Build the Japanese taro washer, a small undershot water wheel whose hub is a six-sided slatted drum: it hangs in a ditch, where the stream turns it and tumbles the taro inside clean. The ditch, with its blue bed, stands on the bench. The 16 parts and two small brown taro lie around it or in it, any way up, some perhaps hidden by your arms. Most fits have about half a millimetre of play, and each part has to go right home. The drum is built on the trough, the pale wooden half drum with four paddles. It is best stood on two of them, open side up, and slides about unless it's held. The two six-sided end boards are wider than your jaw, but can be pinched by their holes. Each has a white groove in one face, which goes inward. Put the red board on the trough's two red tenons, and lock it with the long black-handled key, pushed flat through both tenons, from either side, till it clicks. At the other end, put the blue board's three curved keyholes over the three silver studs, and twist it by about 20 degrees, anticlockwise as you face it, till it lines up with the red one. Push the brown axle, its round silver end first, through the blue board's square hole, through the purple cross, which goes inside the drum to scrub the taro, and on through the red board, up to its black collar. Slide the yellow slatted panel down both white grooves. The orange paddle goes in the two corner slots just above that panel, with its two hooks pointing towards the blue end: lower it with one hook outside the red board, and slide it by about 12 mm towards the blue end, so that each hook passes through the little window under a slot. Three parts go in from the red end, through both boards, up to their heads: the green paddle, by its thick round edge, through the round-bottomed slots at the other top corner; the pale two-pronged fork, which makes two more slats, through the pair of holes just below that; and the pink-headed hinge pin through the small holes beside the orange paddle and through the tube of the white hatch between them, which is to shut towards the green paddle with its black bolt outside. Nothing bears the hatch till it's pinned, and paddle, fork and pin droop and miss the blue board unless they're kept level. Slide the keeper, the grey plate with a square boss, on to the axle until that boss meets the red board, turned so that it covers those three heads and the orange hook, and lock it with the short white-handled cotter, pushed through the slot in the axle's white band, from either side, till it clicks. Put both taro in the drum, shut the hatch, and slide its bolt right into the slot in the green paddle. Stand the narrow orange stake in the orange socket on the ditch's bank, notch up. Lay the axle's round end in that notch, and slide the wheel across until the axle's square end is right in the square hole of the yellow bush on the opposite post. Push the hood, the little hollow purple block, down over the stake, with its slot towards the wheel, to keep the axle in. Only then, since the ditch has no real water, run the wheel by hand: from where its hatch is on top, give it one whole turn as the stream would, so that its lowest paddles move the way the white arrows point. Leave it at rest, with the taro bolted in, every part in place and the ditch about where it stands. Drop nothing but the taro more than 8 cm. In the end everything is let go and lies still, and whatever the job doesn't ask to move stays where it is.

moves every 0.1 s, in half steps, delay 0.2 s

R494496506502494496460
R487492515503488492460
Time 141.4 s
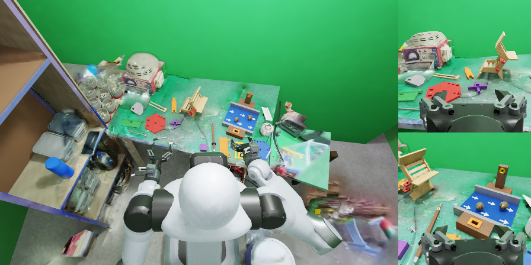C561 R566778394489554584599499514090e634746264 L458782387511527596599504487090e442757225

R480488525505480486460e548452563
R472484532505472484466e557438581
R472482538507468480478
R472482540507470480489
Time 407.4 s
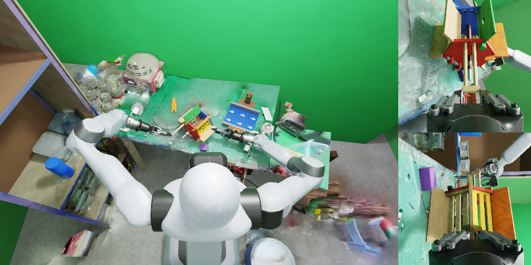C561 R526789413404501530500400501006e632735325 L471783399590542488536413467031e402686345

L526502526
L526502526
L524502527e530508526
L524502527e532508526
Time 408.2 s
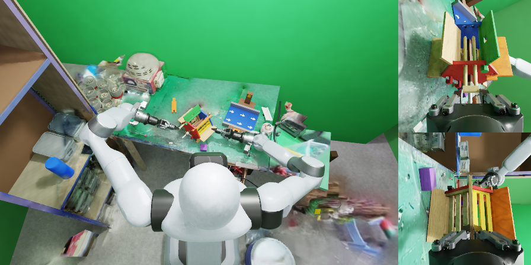C561 R526789413404501530500400501006e632735325 L480783408590542488536413466031e411688352

L511500509
L506502508
L509502509
L511502509
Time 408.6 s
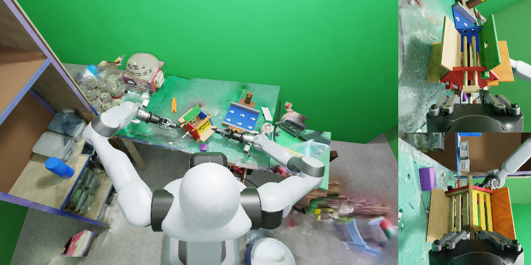C561 R526789413404501530500400501006e632735325 L482783411590542488536413466031e413689354

L509502509e521504513
L504502506e519502511
hold
hold
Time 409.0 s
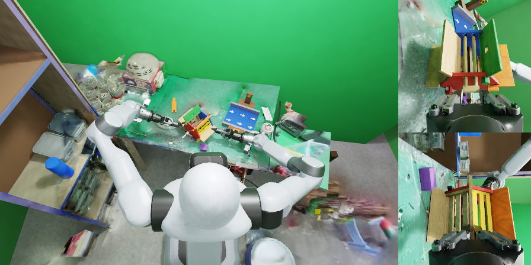C561 R526789413404501530500400501006e632735325 L485783413590542488536413467031e415690355

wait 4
L502500502500502500490
L504500504
L506500506
L506500506
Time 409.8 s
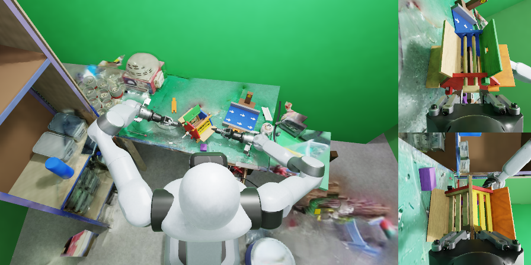C561 R526789413404501530500400501006e632735325 L485783413590542488536413466031e417689356

L508500507
L508500507
L506500504
hold
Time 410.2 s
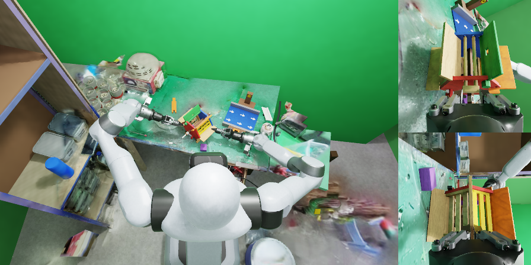C561 R526789413404501530500400501006e632735325 L486783415590542487536413466031e418690357

hold
hold
L504500504500500500508
L506500508
L509500511
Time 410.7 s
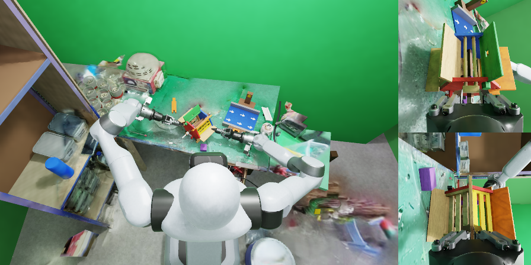C561 R526789413404501530500400501006e632735325 L486783415590542487536413466032e418690357

L509500511
L504500506
L502500504
L502500502
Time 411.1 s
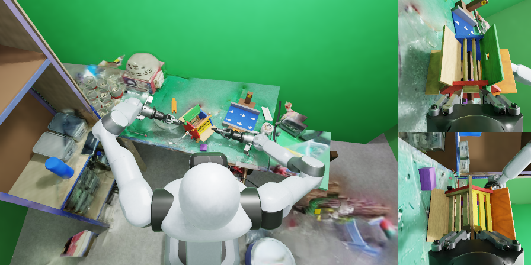C561 R526789413405500530500400501006e632735325 L487783416590542487536413466032e420691358

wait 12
R500500500500500500519 L502500502500500500514
R500500500500500500519 L502500502500500500505
R502502502500500500516
R504502504500502500505
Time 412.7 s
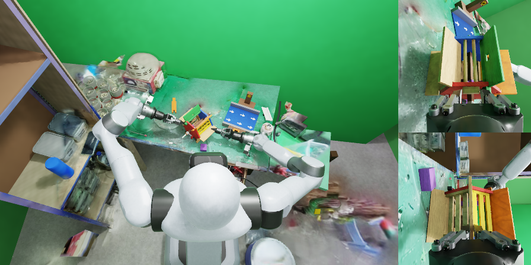C561 R526788413404500529500400501020e632735325 L488783417590542487536413466040e420691358

R504502504
R502504502
R502504500
hold
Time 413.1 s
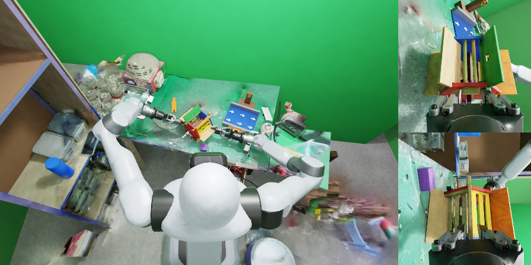C561 R526788413404500530500400500024e632735325 L488783417590542487536413466037e420691358

hold
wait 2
R518498495 L484494501
R533498490 L470488502
R553500485 L456484507500498502486
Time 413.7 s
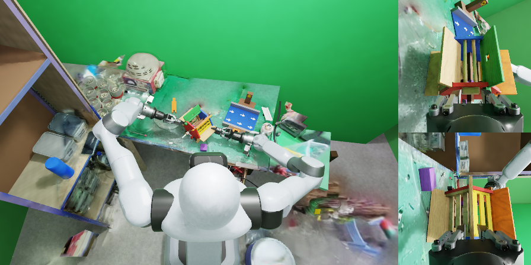C561 R527789413405500530500400500024e633734324 L487783417590542487536413466037e419691358

R561502480 L454480509500496502486
R555504488496506498495e523472487 L464490506500490506490
R538504498494512500495e519472489 L476502502499484510500
R528500506494520500500 L482506495497476514500
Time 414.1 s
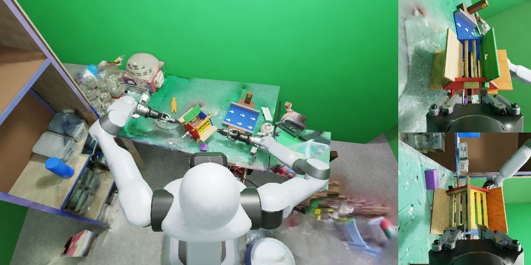C561 R539789410405501533500400502023e636731320 L478781418589544491539414468024e416688355

R533500512492526501500 L479510491495472518500
R539500512490530501500 L479506487495472518500
R539498514492534503500 L483508487495472518500e478434467
R537498512492534503500 L483508487495472518500e488436471
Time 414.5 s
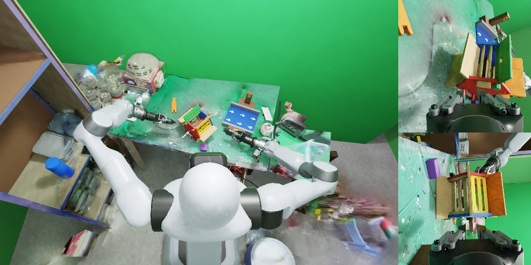C561 R547789414413503550501400507020e641726315 L472784418582556507556420480024e408678348

R537500512490532503500 L479512485495472520500
R537496514490532503500 L477510487495470518500
R537496516490534503500 L479512485495470518500
R537496514490534503500 L479512487495472518500
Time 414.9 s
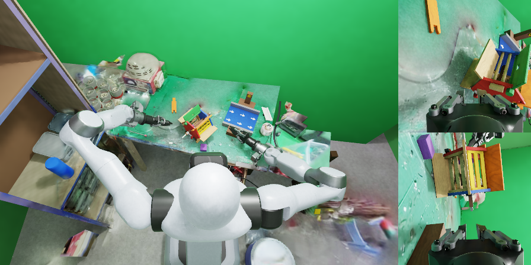C561 R556789418427505568504401512020e645723309 L467786418572566521569428494024e404669342

R535496514490532503500 L481510487495472518500
R537498514492532501500 L479510489495472520500
R537496516492534501500 L481512487495472520500e468502464
R537498516490534503500 L479514489495472520500e460518462
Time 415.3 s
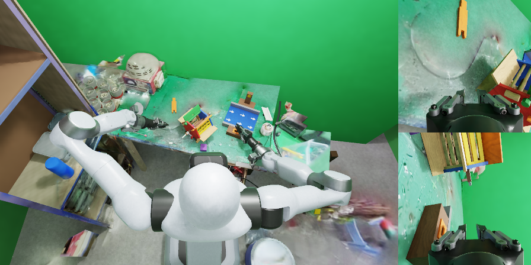C561 R567790422450511586509402518020e647721304 L460790417552578535579440516024e401662336

R535496516490534503500 L487508491497470516500
R537496516492534503500 L487508491497470518500
R533494516492532503500 L487510489497470516500e454566469
R533496518492532503500 L489510491497472516500
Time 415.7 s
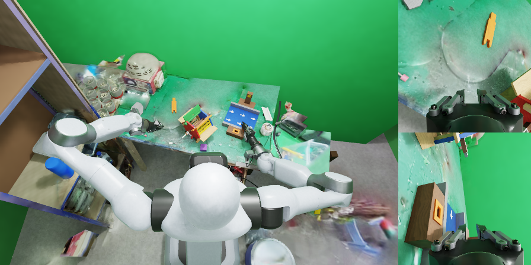C561 R577790426475518595515404522020e647722304 L453793416529586542582455536024e395666330

R535494520492534503500 L488512493495472516500
R535494518492534503500 L486512493495472516500e495550510
R535494520492534503500 L484512493497470518500
R535494520494534502500 L483512491497470518500
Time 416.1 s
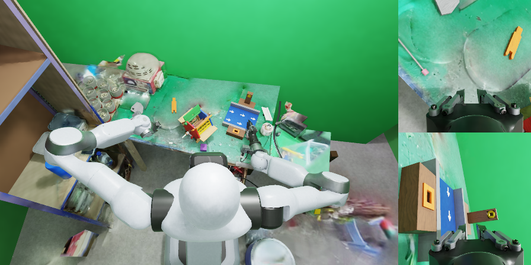C561 R587790430500525597521405524020e645724307 L447796415507590544577467555024e391676329

R535494520494534502500 L487514491495472518500e518534535
R536494524492532499500 L483516491495472518500
R546494525490536497500e454410633 L482514497495472520500
R548494529492536495500e449438607 L478514495495470520500e531538542
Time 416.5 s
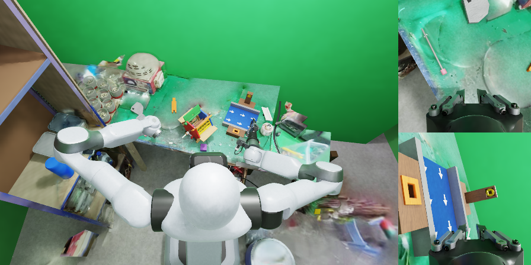C561 R593792432520531593530408524020e641721318 L442798413487590541568478570024e393683334

R538496530494534496500 L478514497497470520500e528546536
R534506526494534500500 L478516495495470518500
R530508528496534500500 L480514497495470518500
R528512528496534500500 L476512498497470520500e540540536
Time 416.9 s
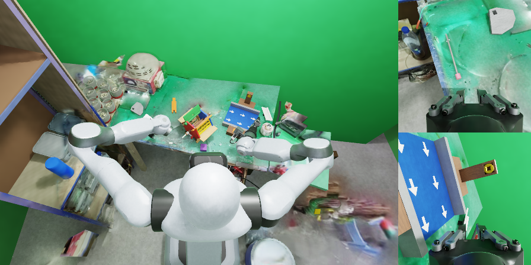C561 R604793436547538580537410522020e630711340 L436802411462587531551491586024e401690344

R526514530496534502500e439502556 L474514496497472520500e536550530
R526516528496534502500e437502552 L486516495497478512500
R524514527496532500500 L494508500499486508500
R517510521498522498500 L496502500498490504500
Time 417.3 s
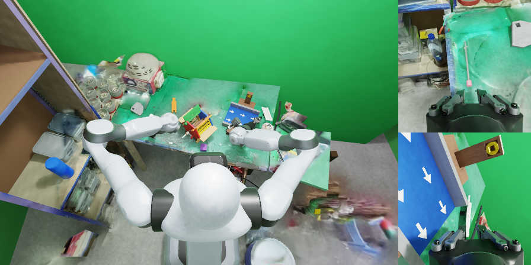C561 R608798440562543565543411517020e621712349 L431804410447582522536498593024e408695350

R513508517500518500500 Le500518498
R513512511498518500500e456486533 Le494520494
R509508513498514500500e452476535
R509498517500510498500
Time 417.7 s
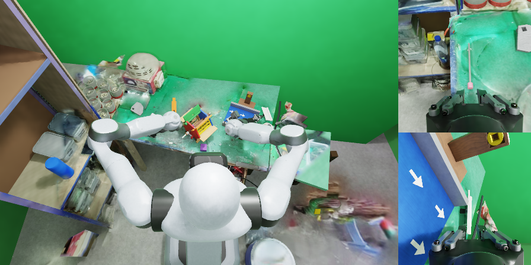C561 R612803442573546551547413512020e611713356 L430805411444581518530500595024e410698352

R513502511500510500500
R507506510500510500500e463488520
R506508508498512500500e455484525
R505496514500508498500
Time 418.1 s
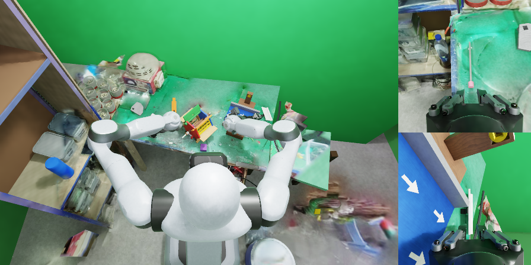C561 R613804444576547545548413509020e605711360 L430805410444581518530500595024e410699351

R507494510
R502498504e490492505
Re492492504
R500494506
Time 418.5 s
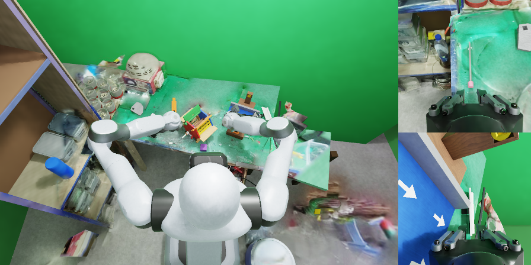C561 R614805445578547541549413508020e600710363 L430804411444581518530500595024e410699351

R500494504
R500496504
R500496504
hold
hold
